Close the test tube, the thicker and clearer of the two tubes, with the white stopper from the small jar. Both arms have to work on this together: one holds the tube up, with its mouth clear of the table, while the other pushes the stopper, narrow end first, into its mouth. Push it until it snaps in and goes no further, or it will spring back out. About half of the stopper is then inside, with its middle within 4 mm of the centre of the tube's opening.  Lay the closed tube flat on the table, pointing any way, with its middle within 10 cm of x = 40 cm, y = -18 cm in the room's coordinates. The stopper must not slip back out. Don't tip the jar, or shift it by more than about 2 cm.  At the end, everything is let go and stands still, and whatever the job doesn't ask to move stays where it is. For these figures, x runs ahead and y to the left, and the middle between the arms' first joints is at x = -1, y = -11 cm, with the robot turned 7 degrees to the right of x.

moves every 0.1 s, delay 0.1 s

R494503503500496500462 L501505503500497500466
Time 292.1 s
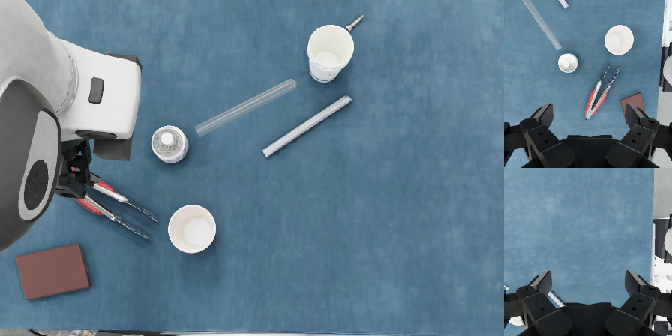C579 R581645275499600501489501401085e569560158 L453644286498600501491500400085e445560168

R487506505500492500462 L502510505500494500466
R476511510500486500466 L505519510500490500470
R471514512500482500476 L506524513500487500479
R469515514500481500486 L507526514500486499488
R470514513500482500495 L506526514500486499500
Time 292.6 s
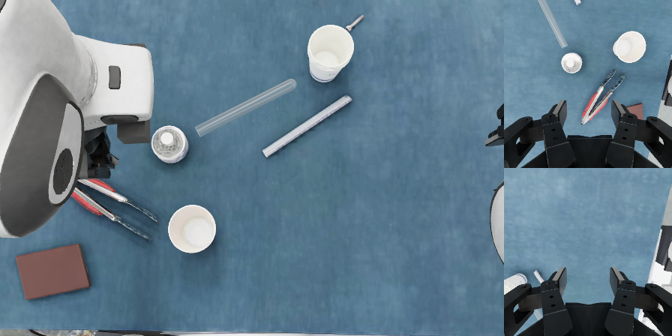C579 R569650280499600501516501401047e571558163 L455654290498600500510500401051e447558175

R470513513500482500500 L506525513500486500500
R469513513500481500500 L506525512500486500500
R469514514499481501500 L506525512500486500500
R470514514499481501500 L505525512501485499500
R470513514500481500500 L505526511501486500500
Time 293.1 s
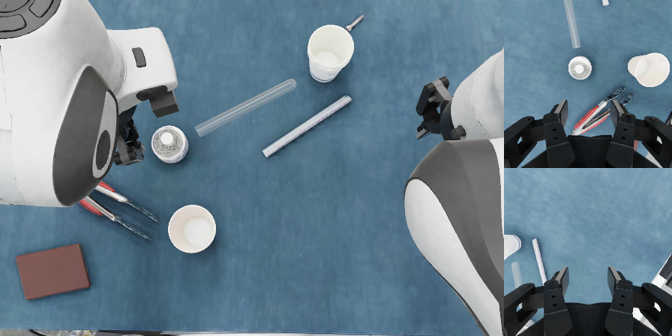C579 R554657286499600499549500413047e573555175 L457666296499600500536500407051e450554188

R469513513500482500500 L505527510500486500500
R469514513500482500500 L504527510500486500500
R470514514500481500500 L504527511500486499500
R470514514500481500500 L504527509500486499500
R469513513500481500500 L504527507500486500500
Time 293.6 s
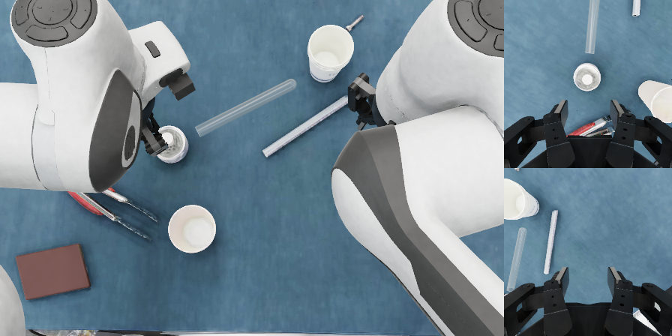C579 R538665292499600500577500436047e571553188 L459681300500600499559499419051e451553201

R482508509500490500500 L503516505501492500500
R485507508500491500500 L502514504501493500500
R485507507500488500500 L500514503500491500500
R480509508500489500500 L501519502500491500500
R488507506500494500500 L501512503500495500500
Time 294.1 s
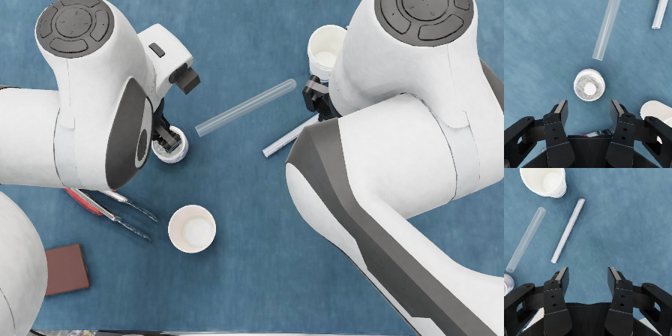C579 R527669296499600499589500454047e568553197 L460690302500600499572499430051e451553210

R493503505500495500500 L500507502
R492502504500494500500 L499507501
R490504504500494500500 L500510501
R491505504500495500500 L500509501
R494503504500496499500 L500506501
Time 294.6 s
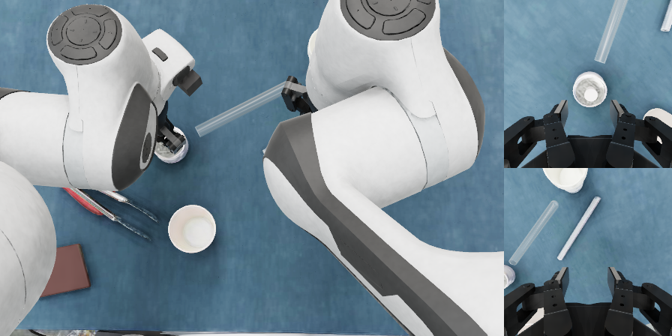C579 R524671298499600500593501462047e566553202 L460694302500600499573499431051e451553216

R493503504500496499500 L500505501
R492503503500496500500 L500507501
R493504503500496500500 L500507501
R496502502 L499504501
R498501501 L499502500
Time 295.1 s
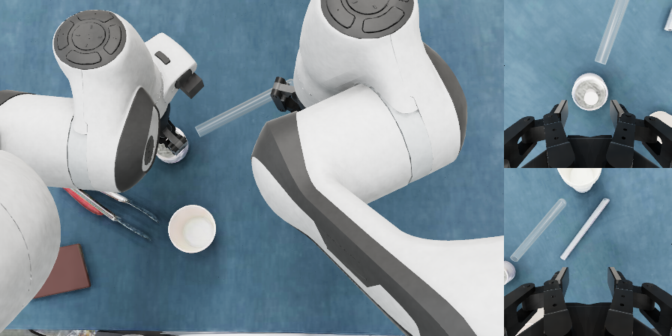C579 R521672300500600500595500468047e565553204 L460696302500600499573499431051e451554219

L500500500
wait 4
L500506500
L501511499
L501514499
L501509500
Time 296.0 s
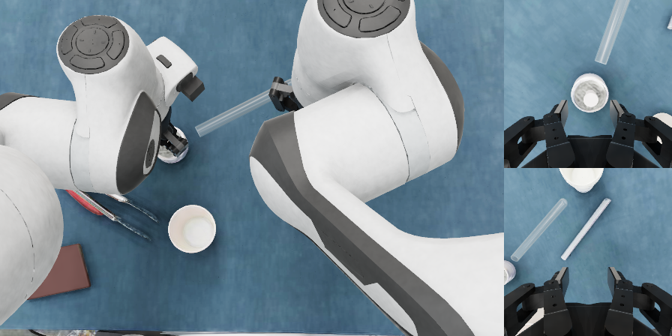C579 R521672300500600500595500468047e565553204 L461699302500600500573499431051e450554221

L500505501
L501505500
L501508500
L501509500
L501509500
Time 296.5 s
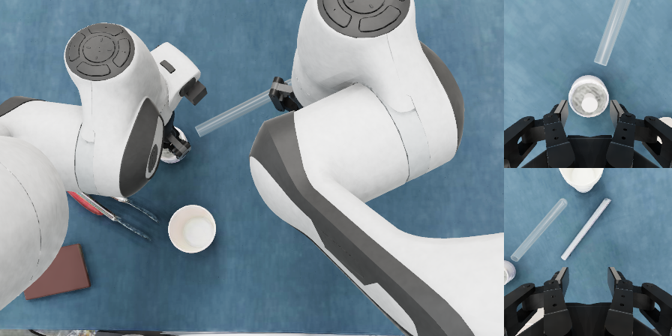C579 R521672300500600500595500468047e565553204 L461702302500600500573500431051e450555224

L500505500
L500502500
hold
hold
hold
R497500502500496500500 L500501500500500500460
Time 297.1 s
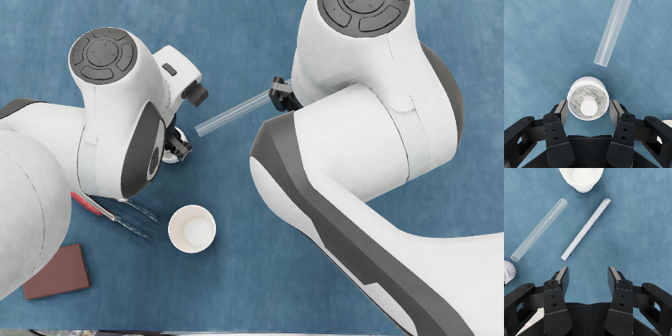C579 R521672300500600500595500468047e565554205 L461704302500600500573500431051e450556226

R494500503500492500500 L500501500500500500460
R489501505499486500500 L500502500500500500460
R487502506499482500500 L500502500500500500462
R485501508500481501500 L500502500500500500471
R486501508500481501500 L500501500500500500480
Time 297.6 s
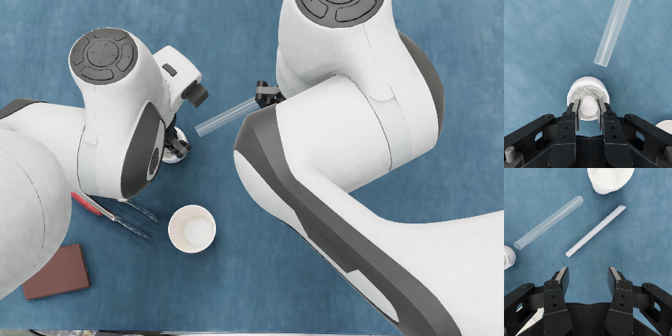C579 R515673302500600499600500495047e563554209 L461704302500600500573500431019e450555225

R487501507500481500500 L500494500500500500481
R486502507500481500500 L500487500500500500481
R486502507500481500500 L500475499499498497490
R486502507500481500500 L501468499497497494490
R487503507500481500500 L499465499494495488490
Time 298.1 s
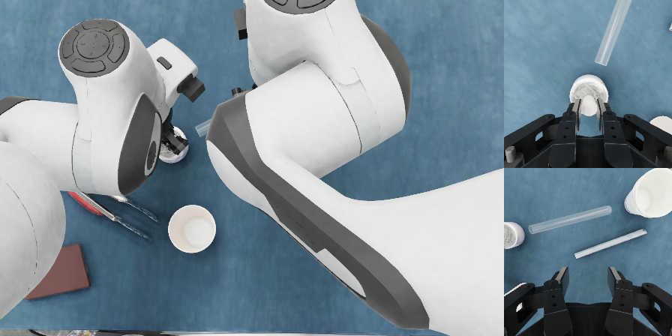C579 R508674306500600499595500530047e560556214 L461696302504600499575496433019e450554220

R486504507500482501500 L498466500493492485490
R487504507499482501500 L495468502493492484490
R487504507500481500500 L494469502493492485490
R486505507500481500500 L493468502492492484490
R487506507500481500500 L490468503493492484490
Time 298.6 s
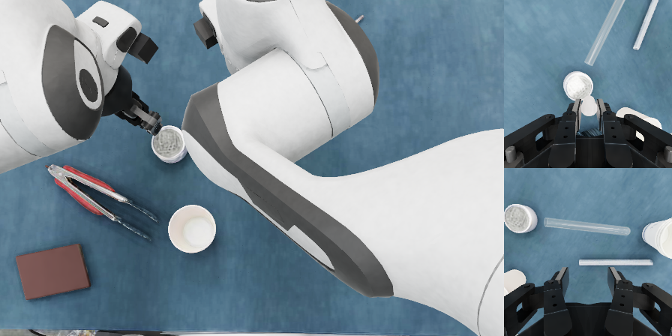C579 R501676309501600499579500561047e557559220 L458680302531594488580468449019e448553212

R487507507500481501500 L488469504493492484490
R488508507500481500500 L488471504493492484490
R488508506500481500500 L487471505493492484490
R489509507500481500500 L486472506494492485490
R490510507500481501500 L486471506494492485490
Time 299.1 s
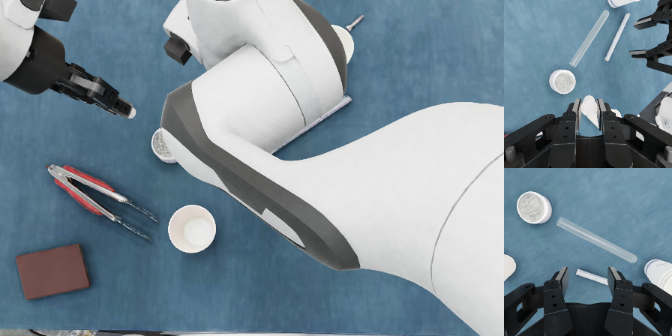C579 R494680312501600499552500585047e554562226 L450665304557581484574441468019e443553215

R491511506500482501500 L486471506493492484490
R491512505500482500500 L486471506493492484490
R492512505500481500500 L486471507493492484490
R493513505500481501500 L486470507494491485490
R494513505500481501500 L485469507494491484490
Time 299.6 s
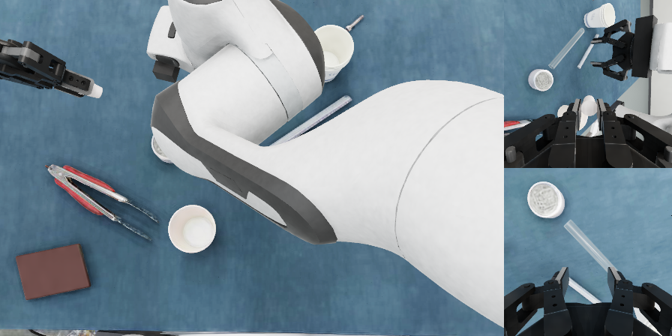C579 R490687314501600499519501598047e552566232 L442651307579560487559420488019e438555221

R495514504500481500500 L492481504497495491490
R494514503500481500500 L499493502499500497490
R495515503500481501500 L506500502
R497514503500481501500 L503499501
R498515502500481500500
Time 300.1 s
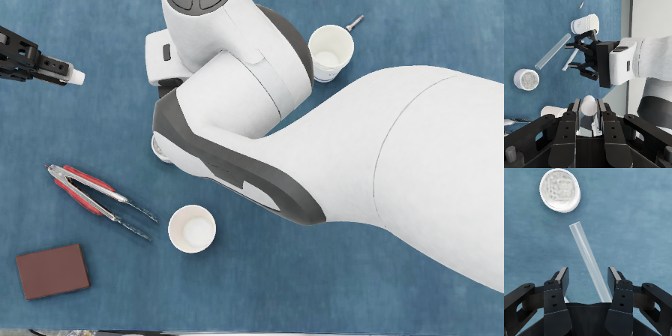C579 R488695316501600499484501599047e551569238 L440646308584554488553416493019e436556223

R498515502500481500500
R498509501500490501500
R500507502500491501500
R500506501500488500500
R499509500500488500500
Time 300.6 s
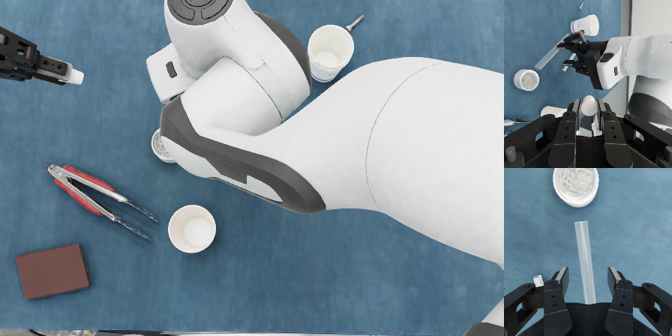C579 R487700316502600500459501591047e551572241 L440646308584553488553415493019e436556223

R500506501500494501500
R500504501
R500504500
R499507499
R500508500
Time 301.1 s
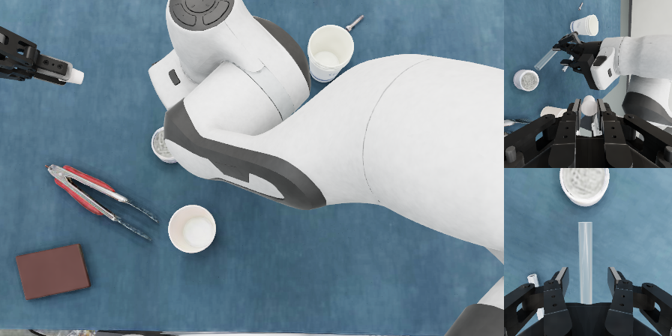C579 R487704316501600499455501589047e551574243 L440646308584553488553415493019e436556223

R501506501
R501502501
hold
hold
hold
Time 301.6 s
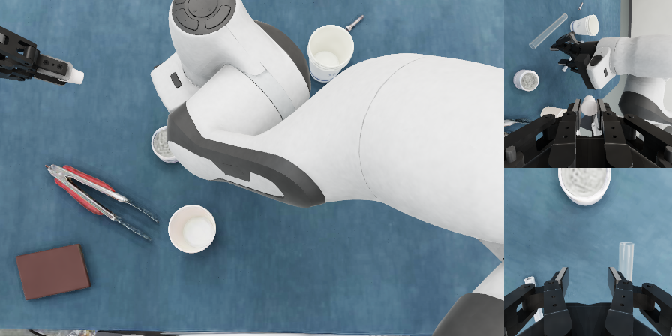C579 R487705316501600499455501589047e551575244 L440646308584553488553415493019e436556223

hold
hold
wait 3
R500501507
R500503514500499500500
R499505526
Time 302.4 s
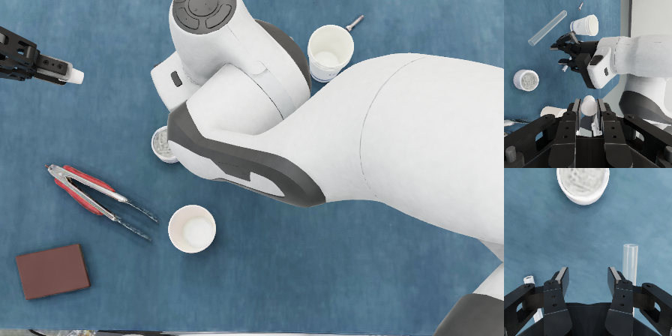C579 R487705318501600500454500589047e550576245 L440646308584553488553415493019e436556223

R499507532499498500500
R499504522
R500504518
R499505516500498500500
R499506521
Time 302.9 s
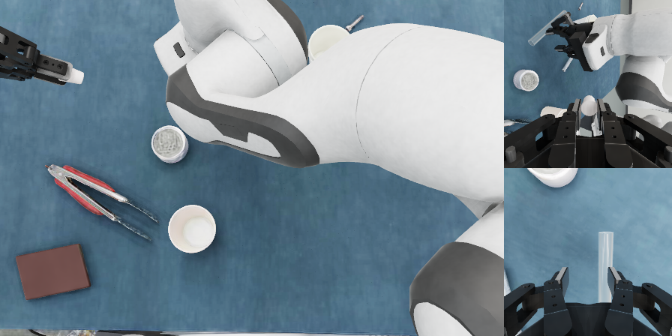C579 R487707330500600500452500588047e550582251 L440646308584553488553415493019e436556223

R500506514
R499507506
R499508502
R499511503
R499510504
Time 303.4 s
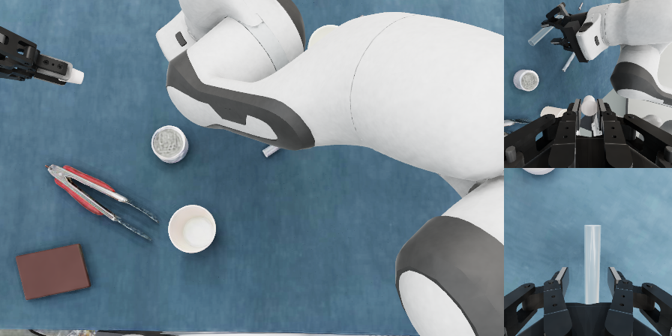C579 R487711334500600499451501587047e549586255 L440646308584553488553415493019e436556223

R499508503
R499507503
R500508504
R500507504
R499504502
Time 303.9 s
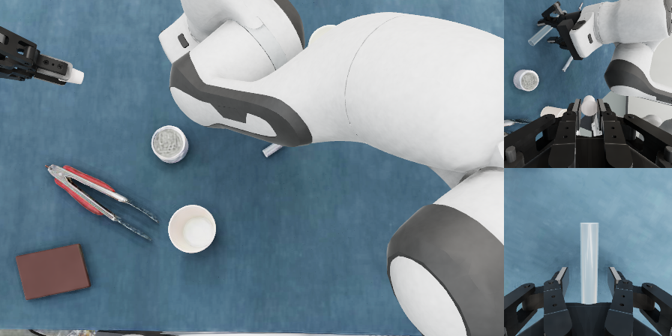C579 R487715335500600500452501587047e549588256 L440646308584553488553415493019e436556223

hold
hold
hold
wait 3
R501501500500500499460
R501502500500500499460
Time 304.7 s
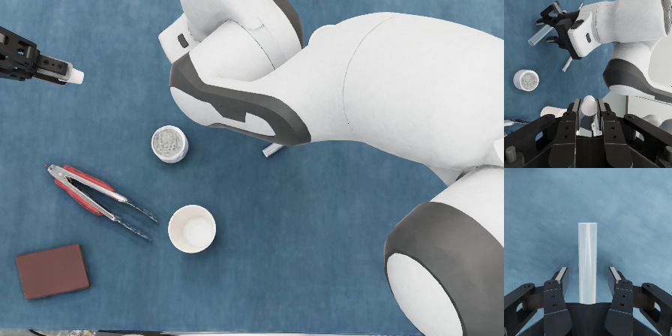C579 R487715335501600500451501587043e548589257 L440646308584553488553415493019e436556223

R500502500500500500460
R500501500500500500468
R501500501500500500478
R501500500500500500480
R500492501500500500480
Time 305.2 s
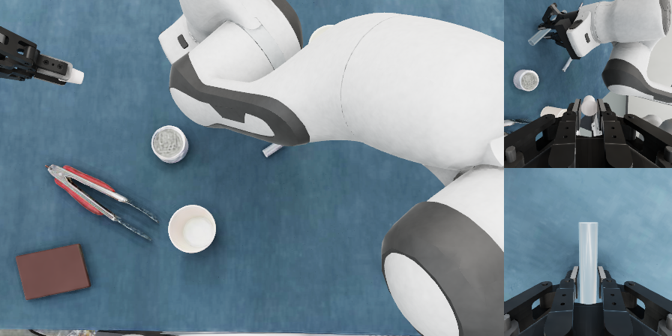C579 R487716335501600500452501587020e548589256 L440646308584553488553415493019e436556223

R499484502500500500480
R498471503
R497464502
R498476501
R498477501498503503490 L502501500
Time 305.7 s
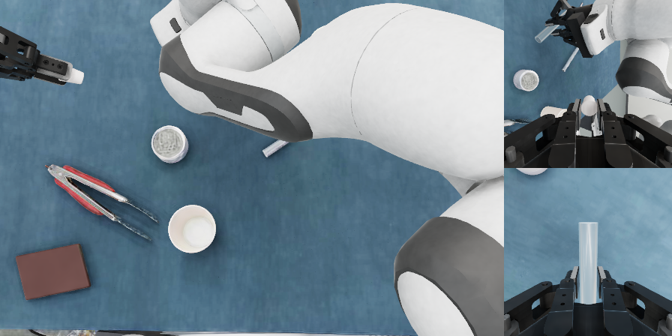C579 R486703337502600500452501588020e550585254 L440646308584553488553415493019e436556223

R498474502497505505490 L504502500
R499475503498504504490 L504502500
R499472499497506505490 L506503500
R495474496496510509490 L509504500
R499477499497508507490 L508504500
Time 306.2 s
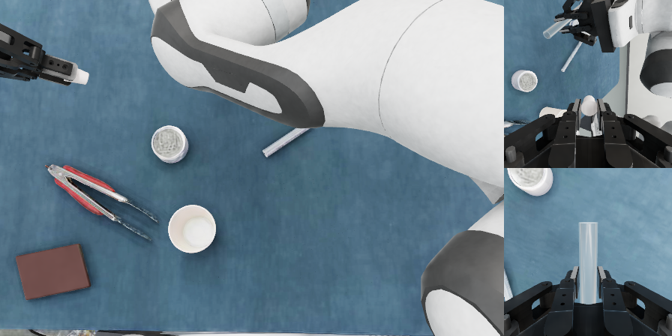C579 R484691338491600496463501593020e553580250 L442647308584553487552415493019e436556223

R501475490497508507490 L508503500
R495477480496510509490 L508503499
R498481484498507508490 L507503499
R503484480499508507490 L508504499
R498490472498511510490 L508503500
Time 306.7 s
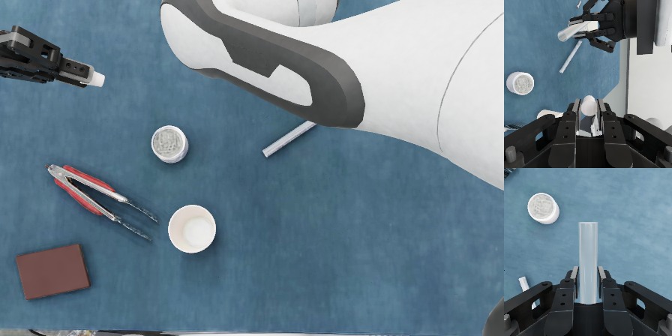C579 R484680332478597494478501598020e559572243 L446649308584553488552415493019e437555223

R499492476499507507490 L508503500
R502489475500507507490 L508503500
R499490472499511510490 L508503499
R502495475500508508490 L507503499
R503493473500508507490 L508504500
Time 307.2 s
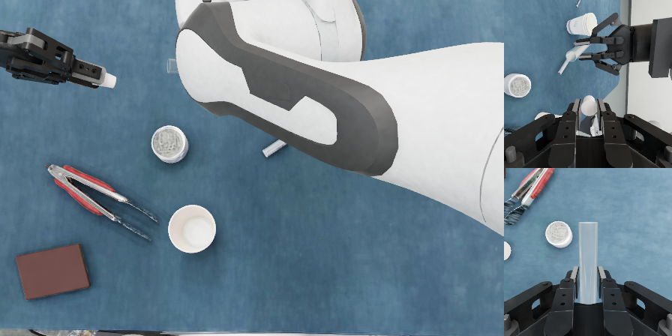C579 R484676318464593498494500600020e562564232 L450650308584553487552415493019e438555222

R497490473499511510490 L508504500
R502493476501507507490 L507503499
R503493476502507506490 L507503499
R498492480500508508490 L506502500
R503494478501508508490 L508503500
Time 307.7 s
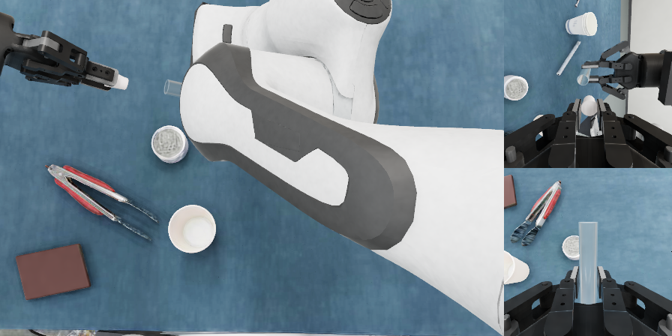C579 R483671308451587504510501600020e562558219 L453652308584553488552415493019e439555222

R503496484501505504490 L506502500
R500498494 L507503498
L508505498
R501501502 L511507498
L509506499
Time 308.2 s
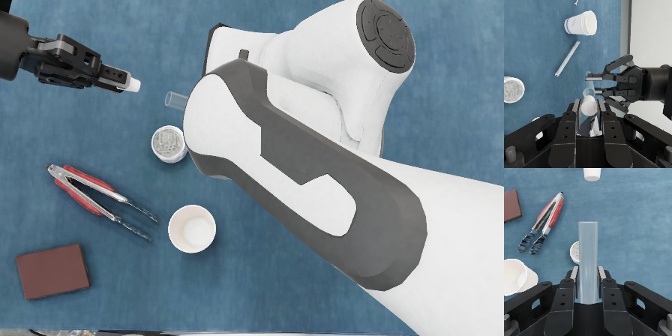C579 R483670304448585507514501599020e561556213 L457654307584553487552415493019e440555222

L506504499
L506504498
L507504498
L507504498
L504502499
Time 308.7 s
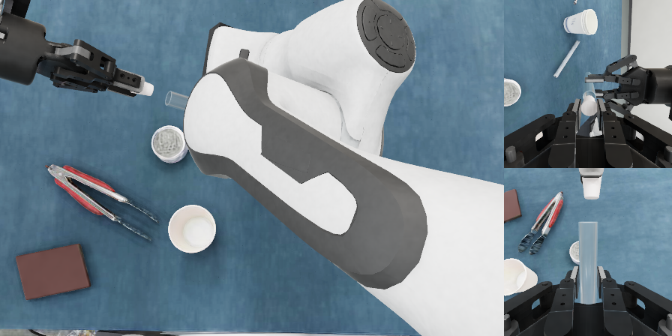C579 R483670304448585507514501599020e561556213 L460656307584553487552415493019e440555222

hold
hold
hold
hold
hold
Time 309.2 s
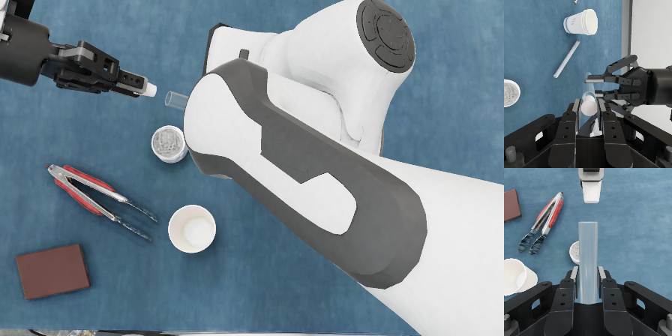C579 R483670304448585507514501599020e561556213 L461656307584553488553415493019e441555221

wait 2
L503502498
L507504496
L509505496
L508505498
L506504499
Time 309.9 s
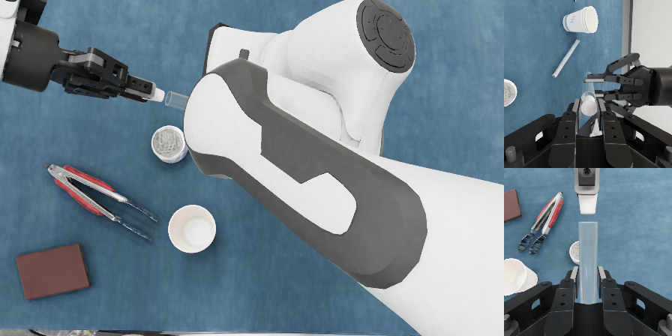C579 R483670304448585507514501599020e561556213 L464658305584553488553415493019e441554220

L506505499
L507505500
L507505500
L505503500
L505503499
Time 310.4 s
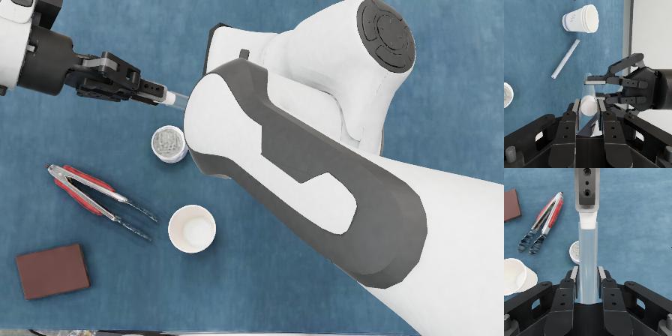C579 R484671304448585507514501599020e561556213 L467660305584553488553415493019e442554221

L506504499
L508505499
L505503499
R498498500 L504501499
R498498500 L503501499
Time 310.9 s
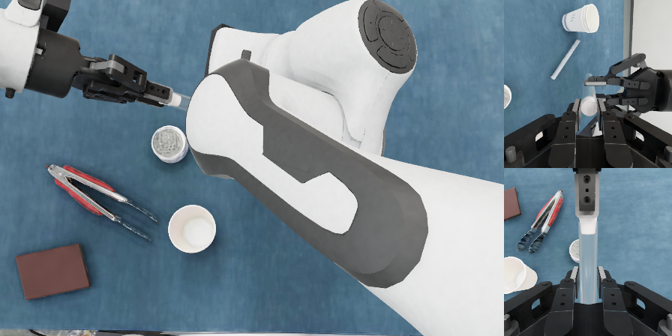C579 R484671304448585507514501599020e561556213 L468661305584554488553416493019e442554221

R498498500 L503501499
R498498500 L503501499
R498498500 L503501499
R498498500 L503501499
R498498500 L503501499
R498498500 L503501499
R498498500 L503501499500500499523
R498498500 L503501499500500499523
R497498500 L503501499500500499523
L501501500500501500515
L499500501500500500506
